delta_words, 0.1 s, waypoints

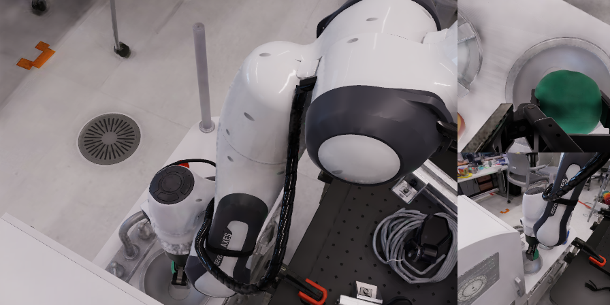R -87 993 343, 0 100 -3, -9 -3 -100, 58. Camera 1059, 0 85 53, 100 0 0

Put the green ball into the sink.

R left 10 down 40 near 10 tipaway 2 cw 2 close 40
